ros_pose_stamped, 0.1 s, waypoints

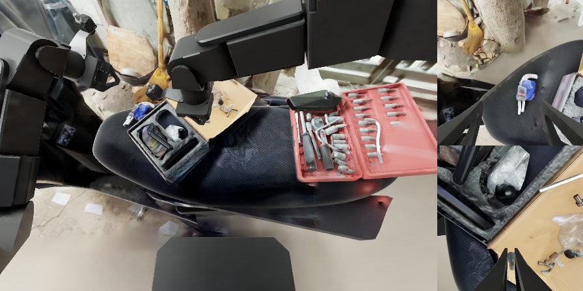R 518 69 121, 2 -6 -100, 99 -14 3, 8. L 632 325 159, 57 -17 -80, -40 -91 -9, 68. Base. Camera 219 27 512, 50 0 -87, 0 -100 1
right_pose: {position: {x: 0.5183, y: 0.0690, z: 0.1206}, orientation: {x: 0.753, y: 0.657, z: -0.012, w: 0.031}}
right_gripper: {position: 0.0080}
left_pose: {position: {x: 0.6320, y: 0.3247, z: 0.1591}, orientation: {x: 0.927, y: -0.208, z: 0.312, w: 0.021}}
left_gripper: {position: 0.0685}
base: {forward: 0.0000, left: 0.0000, turn_left: 0.000}

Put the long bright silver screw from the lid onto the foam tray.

right_pose: {position: {x: 0.4856, y: 0.1238, z: 0.1197}, orientation: {x: 0.715, y: 0.697, z: -0.018, w: 0.052}}
right_gripper: {position: 0.0024}
left_pose: {position: {x: 0.6319, y: 0.3241, z: 0.1586}, orientation: {x: 0.928, y: -0.209, z: 0.306, w: 0.024}}
left_gripper: {position: 0.0701}
base: {forward: -0.0011, left: 0.0003, turn_left: 0.000}
